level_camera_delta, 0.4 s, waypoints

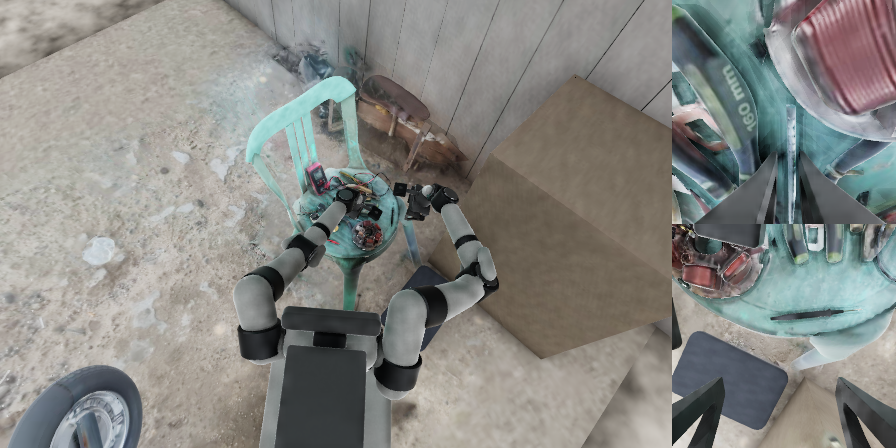R 282 1190 695, -33 94 9, 24 -1 97, 69. L 88 1305 734, 3 100 3, -45 4 -89, 13. Camera 1319, 2 88 47, 100 -2 0

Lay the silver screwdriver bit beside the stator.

R500500500500500500501 L498501501501501501499
